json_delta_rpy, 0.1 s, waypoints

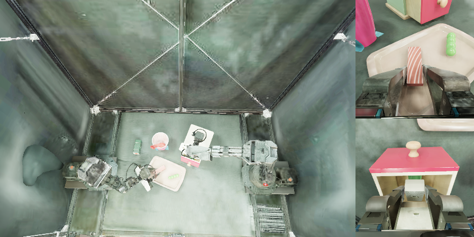R 116 -79 85, 23 -10 -97, 37 93 -1, 33. L 16 134 24, 50 -73 -47, -83 -55 -2, 23. Camera -221 -1 1237, 44 1 -90, 3 -100 0

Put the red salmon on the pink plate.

{"right": {"position": {"x": -3.5, "y": -0.7, "z": -7.8}, "rotation": {"roll": -2.7, "pitch": -6.2, "yaw": 1.3}, "grip": 0.39}, "left": {"position": {"x": -1.8, "y": -3.0, "z": -2.1}, "rotation": {"roll": -0.8, "pitch": 0.3, "yaw": -0.1}, "grip": 0.25}}
